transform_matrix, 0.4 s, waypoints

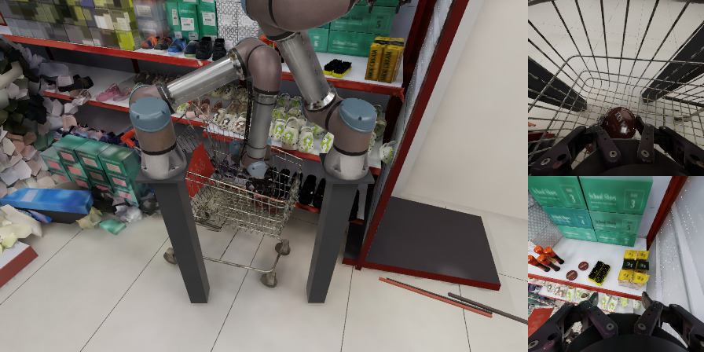R 378 -461 286, 49 -8 -87, -17 -99 0, 87. L 185 -13 -497, -43 5 -90, 13 99 0, 65. Camera -799 -27 492, 77 0 -64, 0 -100 1
right matrix: 0.854 -0.172 0.491 0.378 -0.150 -0.985 -0.084 -0.461 0.498 -0.002 -0.867 0.286; gripper: 0.087
left matrix: -0.893 0.132 -0.431 0.185 0.121 0.991 0.053 -0.013 0.434 -0.005 -0.901 -0.497; gripper: 0.065

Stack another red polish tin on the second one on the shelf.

right matrix: 0.854 -0.173 0.490 0.378 -0.150 -0.985 -0.085 -0.461 0.498 -0.001 -0.867 0.286; gripper: 0.088
left matrix: -0.859 -0.404 -0.315 0.240 -0.363 0.914 -0.180 -0.032 0.361 -0.040 -0.932 -0.304; gripper: 0.049
